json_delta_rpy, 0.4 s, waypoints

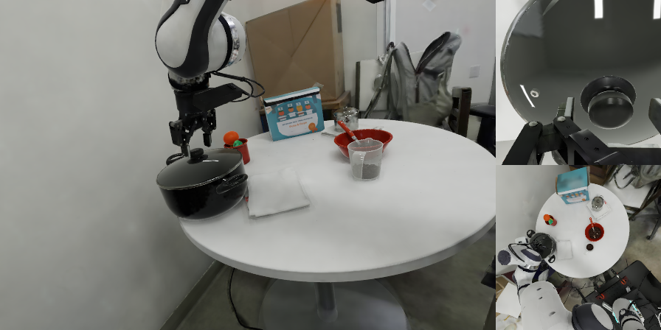R 784 237 158, 25 8 -96, -29 96 0, 74. Camera 189 462 345, 78 -49 -39, -59 -78 -22

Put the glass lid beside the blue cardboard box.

{"arm": {"position": {"x": 9.6, "y": 2.8, "z": -8.0}, "rotation": {"roll": 0.1, "pitch": -1.1, "yaw": -0.3}, "grip": 0.70}}
